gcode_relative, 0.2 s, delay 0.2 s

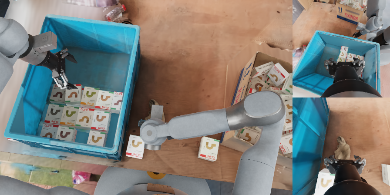R 381 23 23, 34 -1 -94, -1 -100 1, 102. L 453 326 312, 8 -38 -92, -98 -21 0, 102. Camera 82 34 1177, 34 4 -94, 11 -99 0

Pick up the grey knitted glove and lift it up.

T1 G91 G1 X-0.4 Y-0.4 Z-0.8 A-0.1 B-0.1 C-0.2 S61.7
